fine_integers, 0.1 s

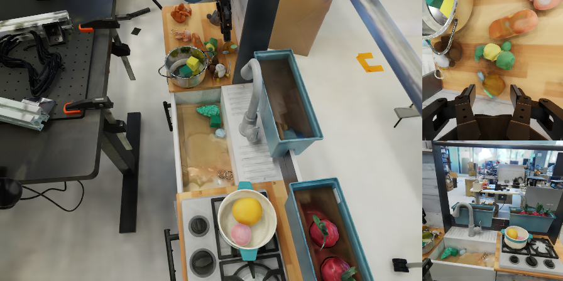R 667 206 65, 12 -28 -95, -8 95 -29, 50. Camera 580 -488 669, 3 46 -89, 100 -5 1
66690,20604,6463,-1417,30027,-4351,4980

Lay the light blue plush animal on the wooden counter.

66575,20776,6968,-1433,30030,-4356,4983
